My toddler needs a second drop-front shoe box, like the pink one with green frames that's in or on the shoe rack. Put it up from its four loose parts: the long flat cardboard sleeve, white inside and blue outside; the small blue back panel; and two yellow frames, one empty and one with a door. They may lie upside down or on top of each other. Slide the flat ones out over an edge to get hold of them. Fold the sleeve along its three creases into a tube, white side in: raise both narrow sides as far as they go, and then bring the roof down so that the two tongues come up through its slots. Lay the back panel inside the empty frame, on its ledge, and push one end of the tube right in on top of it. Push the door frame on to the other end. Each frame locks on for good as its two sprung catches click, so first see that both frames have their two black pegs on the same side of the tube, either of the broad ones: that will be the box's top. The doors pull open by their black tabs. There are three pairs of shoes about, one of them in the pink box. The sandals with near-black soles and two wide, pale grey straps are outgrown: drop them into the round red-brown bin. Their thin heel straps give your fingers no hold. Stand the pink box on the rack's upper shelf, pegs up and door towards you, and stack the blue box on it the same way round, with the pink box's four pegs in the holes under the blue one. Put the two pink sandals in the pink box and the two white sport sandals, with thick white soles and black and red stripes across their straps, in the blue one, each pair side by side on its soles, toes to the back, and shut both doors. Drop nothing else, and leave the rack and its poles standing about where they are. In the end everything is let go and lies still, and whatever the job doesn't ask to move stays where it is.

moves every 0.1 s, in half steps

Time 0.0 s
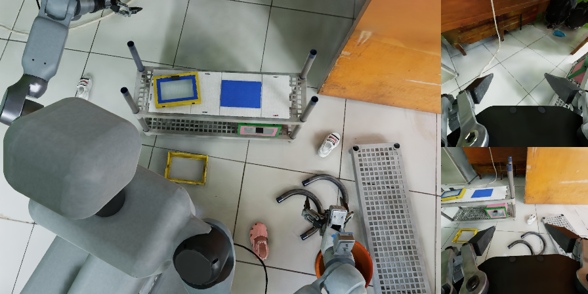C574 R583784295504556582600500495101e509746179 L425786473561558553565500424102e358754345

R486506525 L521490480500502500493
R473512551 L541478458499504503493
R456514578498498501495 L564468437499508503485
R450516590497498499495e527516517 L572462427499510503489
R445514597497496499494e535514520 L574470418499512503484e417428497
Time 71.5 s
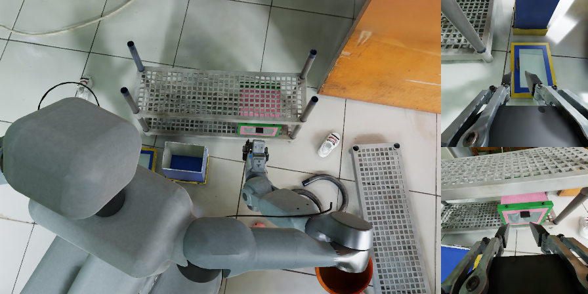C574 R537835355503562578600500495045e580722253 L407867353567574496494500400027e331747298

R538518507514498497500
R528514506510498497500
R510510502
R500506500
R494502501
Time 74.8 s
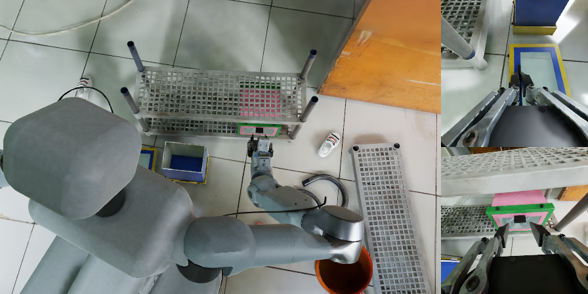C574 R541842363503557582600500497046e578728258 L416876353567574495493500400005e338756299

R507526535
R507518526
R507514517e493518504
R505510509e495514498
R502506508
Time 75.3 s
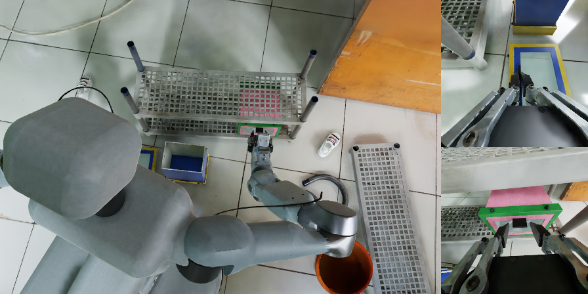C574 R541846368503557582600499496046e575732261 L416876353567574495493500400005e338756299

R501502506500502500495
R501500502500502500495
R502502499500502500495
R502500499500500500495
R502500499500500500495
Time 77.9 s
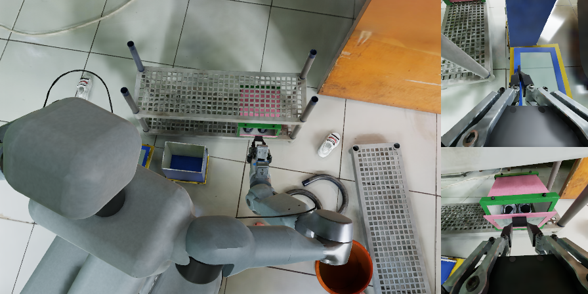C574 R541849360504552586600500496030e574736257 L416854352566574486480500402005e328742303

R502536461502500499500 L509398491500520500496
R503536467504500500500 L511392492500522500496
R504540469504502500500 L512392489499524498496
R503542471504502498500e477538474 L519396490502520499496
R502544474504500498500e474542468 L527400490502516499496
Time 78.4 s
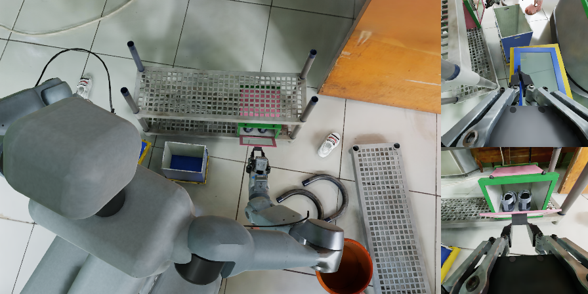C574 R540858352504548588600500496030e570744252 L419826351562574474462500408005e322726311

R504544478504502500500 L552416488499510498496
R505544484504502500500 L570434492
R503544489504500498500 L592458490501492497496
R505544493504500498500e460546476 L604478492501484497496
R505546497504500500500e454552470 L609492487499480498496
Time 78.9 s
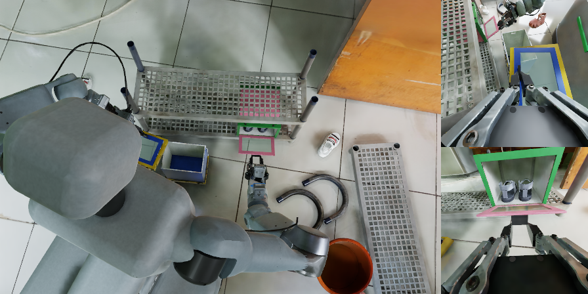C574 R540868349503543590600500497030e562754249 L439816350563575479469499405005e324729314

R510548497504504500500 L610494494501480497496
R509540500504504498500 L606500491500482496496
R508532502504502498500 L600504492501484497496
R508522502e466530482 L585510493499486498496
R508518502e468526474 L578510493498488496496
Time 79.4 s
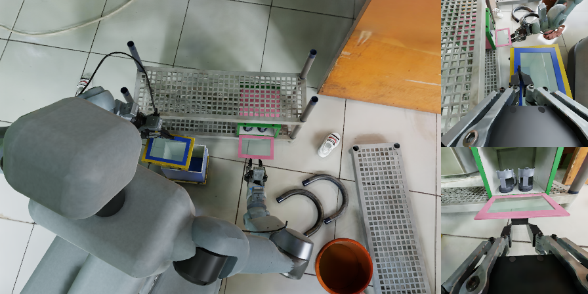C574 R540876350503541591600500497030e553763247 L462818349566574489484500401005e334748313

R509510500 L560514493499492498496
R508504498 L547512495500494500496
R506502499 L533508498500494500496
R506502499e487508480 L526504498
R506500499e487508480 L512504498
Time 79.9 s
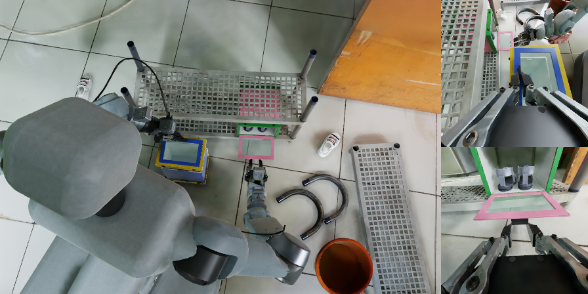C574 R540877350503541591600500496030e551765244 L471821348566574492489500401005e341757312

R505500497 L504500500
hold
hold
hold
L502504499
L502510499
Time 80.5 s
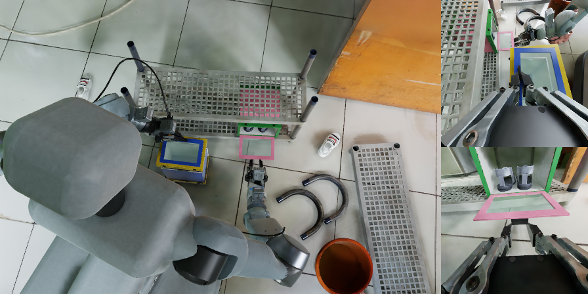C574 R541877350504541591600500496030e550765242 L472822348567574493489500401005e342757312

L502512499
L499514498
L501514497
L499514498
L500514496
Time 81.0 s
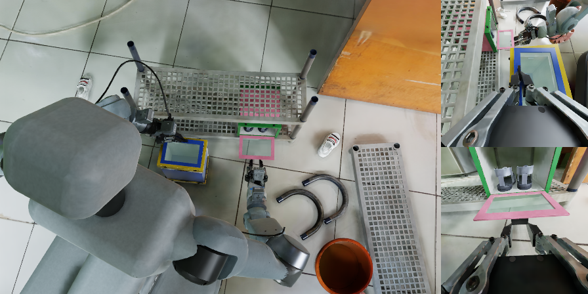C574 R541877350504541591600500496030e550765242 L472825348567574493489500401005e342758312

L499516498
L500514496
L498514496
L500514496
L500514496
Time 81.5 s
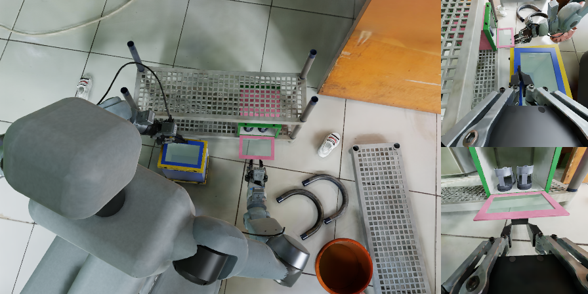C574 R541877350504541591600500496030e550765242 L472828348567574493489500401005e343758311

L499512494
L498512492
L498512492
L498514492
L499514494
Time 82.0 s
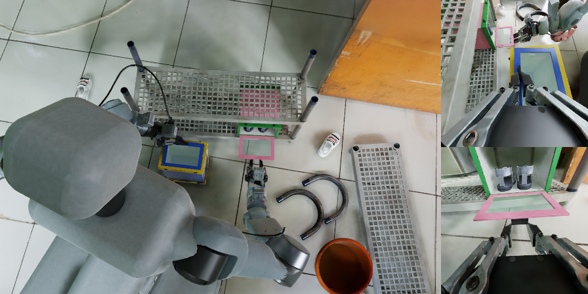C574 R541877350504541591600500496030e550765242 L472830347567574493489500401005e343759310

L499514494
L497514495
L498514496
L498514496
L499514498
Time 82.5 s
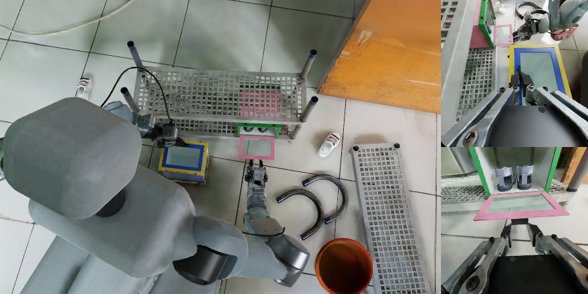C574 R541877350504541591600500496030e550765242 L472833346567574493489500401005e344759310

L497512499
L499512498e497496504
L499508498
L497504499
hold
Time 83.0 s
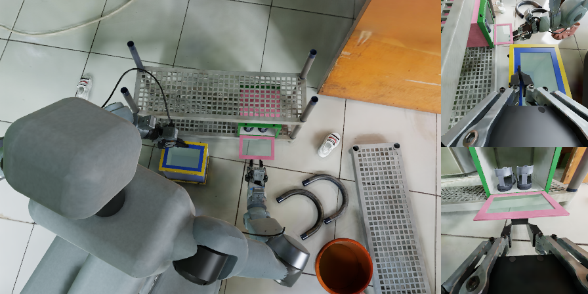C574 R541877350504541591600500496030e550765242 L472834346567574493489500401005e343759310

hold
hold
R500500500502500499516
R500500500502500499516 L499504498
R498488488500500500514 L499504498
R492472477500500500506e510486454 L500506500
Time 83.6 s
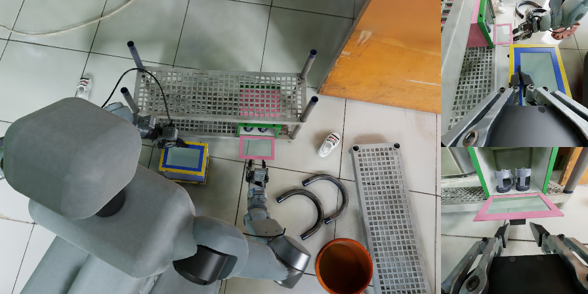C574 R542875348505540591600499495046e551764241 L472834346567574493489500401005e343759310

R490454478499498503508e518476440 L497506499
R486440487500500504506 L497506499
R483428518501500502511 L497506499
R472430540501498502508 L497506499
R468446563504498503510e498500496 L497506499
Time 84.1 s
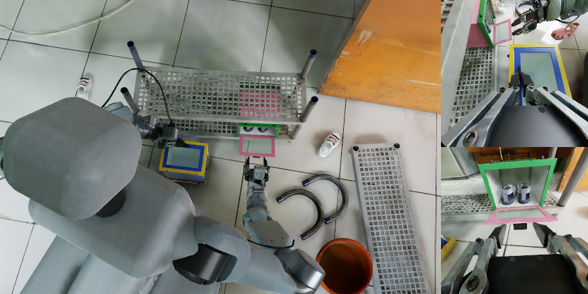C574 R540862349505542591600499495059e557757232 L472834346567574493489500401005e344759310

R474468570501498502506e486516508 L497506499
R478488552499500503505 L497506499
R485488540 L497506499
R492492523 L497506499
R495494512 L497506499
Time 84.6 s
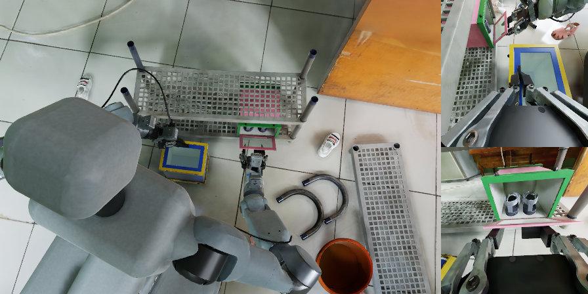C574 R537859358504542591600500495065e555760234 L472834346567574493489500401005e344759310

R496498505 L497506499
R496498505 L497506499
R496498505 L497506499
R497498504 L497506499
R497498504 L497506499
L497506499
L497506499
L497506499
L497506499
R498500488 L497504499
R498500471 L497502499
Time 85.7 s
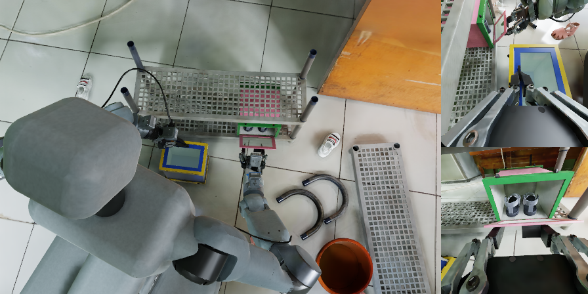C574 R536859358504541591600500495065e555759233 L472834346567574493489500401005e343759310

R500502453 L499500498500500500514
R499506444 L499496498500500500511
R498502445 L495478498500502500520
R497498447e498488458 L493460499503502501513
R496486454e499484455 L494454501509510504514
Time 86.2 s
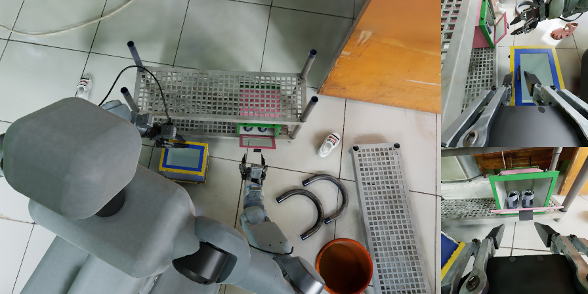C574 R536858346504542591600500495065e556756226 L470830347566575493487501401025e342757312

R499480460 L495454498513518507508
R500470479 L498466501522528511512
R498468492 L502480499528534514509
R496472497 L506488494526538515511
R498480496 L507490496526538515507
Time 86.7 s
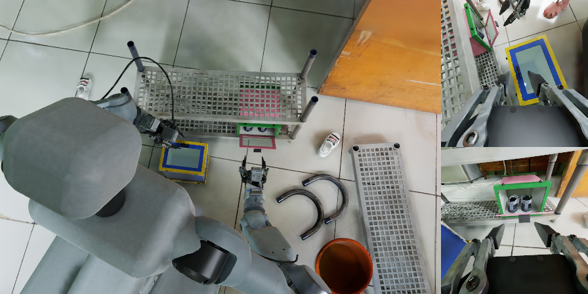C574 R536851343504542591600500495065e558751221 L469825347553584493460518410041e343753325

R497494495 L507492501525538516506
R500500496e493502488 L507492496522540516500
R502502495e492504489 L507492501522542516500
R500502496 L507494496520542516500e545510546
R498502496 L508494498520542516500e549510544
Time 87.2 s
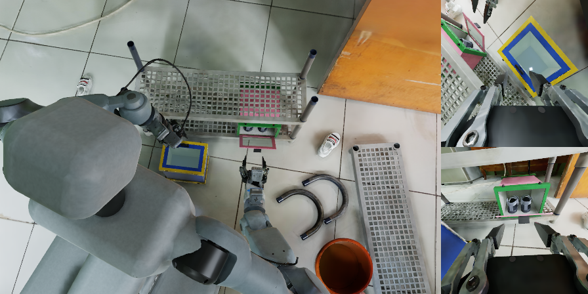C574 R536850343504542591600500495065e558751220 L469825347536593494428524435045e352753339

R498502496 L507496496518542517500
R498502496 L504496500517544518500
L504496500514544518500
L506496503512544518500
L505496502510544519500e561470572
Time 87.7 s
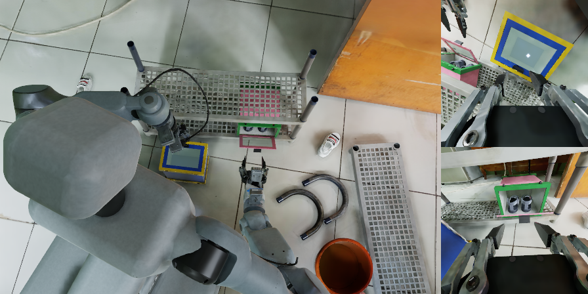C574 R536850343504542591600500495065e558751219 L469825346518598495406516471045e366753351

L505496504510544519500e563458575
L499496507510546519500
L501498502507538517500
L504498503506530515500e552462547
L502498504506522511500e542456545
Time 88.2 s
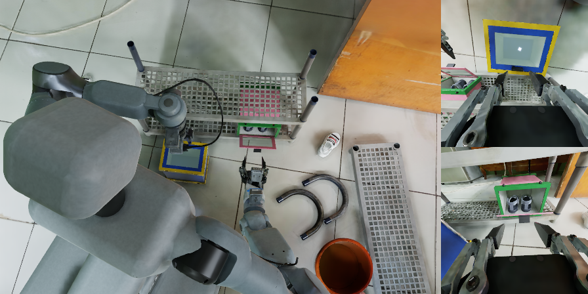C574 R536850343504542591600500495065e558751219 L469824346502600498400502504045e379745365

Re492504493 L502498508506518506500
Re492504493 L500500500502510504500
Le507490510
Le504490507
hold
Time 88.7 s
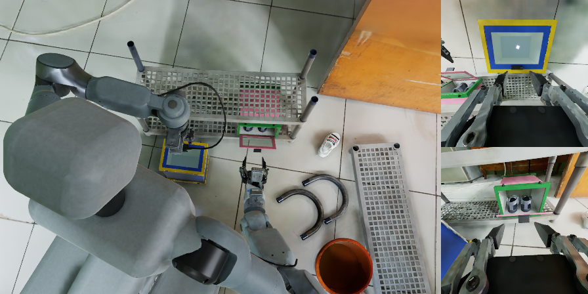C574 R536850342504542591600500495065e557751218 L469824347500600500401500510045e383741369

hold
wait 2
L502512499
L502526499
L499538498e509484513
L498542496e514476518
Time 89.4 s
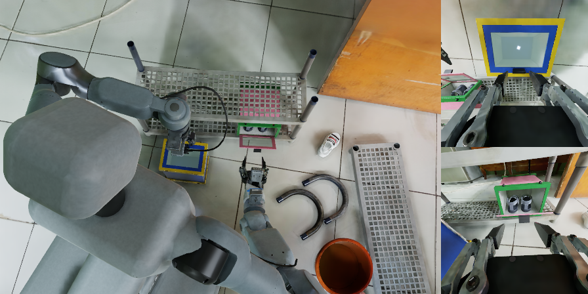C574 R536850343504542591600500495065e557751218 L470829346501600499401501510045e384740370

L496532505
L496522502
L498514501e510478515
L499512498e515470519
L498504505501502502495
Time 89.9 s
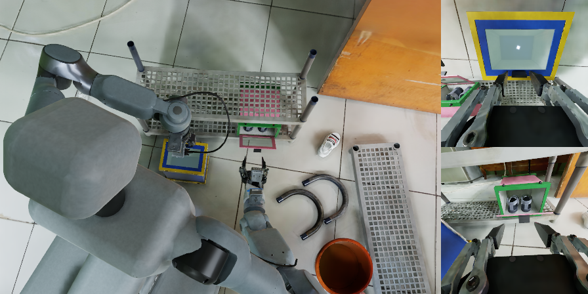C574 R536850343504542591600500495065e557751218 L470834346500600499401500510045e386736373

L499502503500502500495
L500500500500500500495
L498500501500500500495
L498500501500500500495
L498500501500500500495
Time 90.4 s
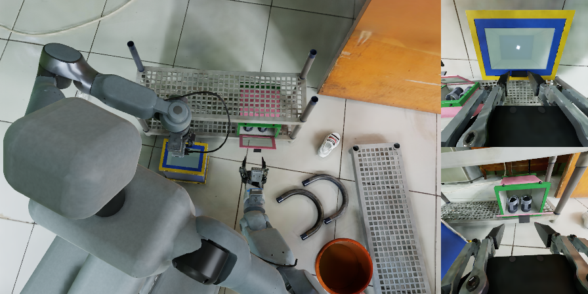C574 R536850343504542591600500495065e557751218 L470834346500600499401500511037e387735373

L500500500500500500495
L500500500500500500495
L500500500500500500495
L500500500500500500495
L500500500500500500495
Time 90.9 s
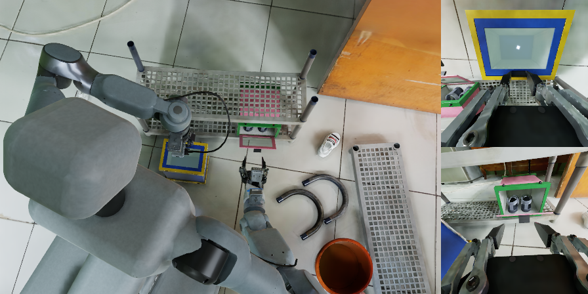C574 R536850343504542591600500495065e557751218 L470834347500600499401500511030e387735373

L499500498500500500495
L499500498500500500495
L500500500500500500495
L500500500500500500508
hold
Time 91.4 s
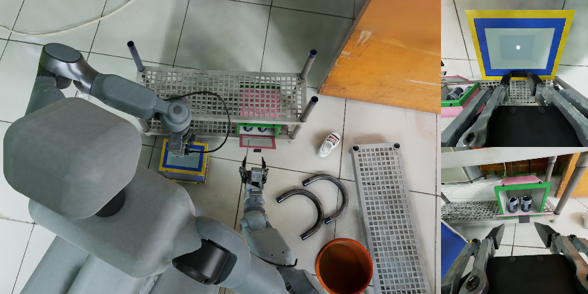C574 R536850343504542591600500495065e557751218 L470834347500600499401500511030e387735373

hold
hold
R508494514500500500495 L500486496498500501500
R515486528500500500495 L500474491496500500500
R525488543502502499495 L500460487493502499500
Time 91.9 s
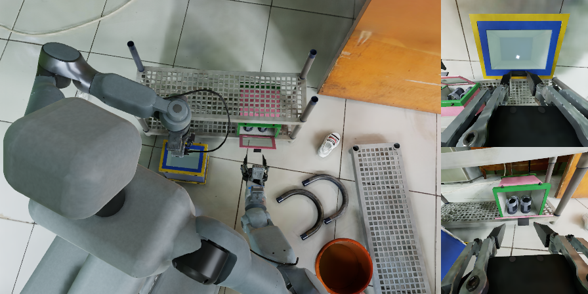C574 R538850346504542591600500495061e557752220 L469831345499600497401500511030e387734374

R528496548502502499495 L499456485493502499500e507452521
R529522537502502499495 L500454479494500501500e514446526
R529538525 L499456480496500500500
R525556505502500499500 L497462470494502501500
R525560496e465538512 L496464466494502501500e509464513
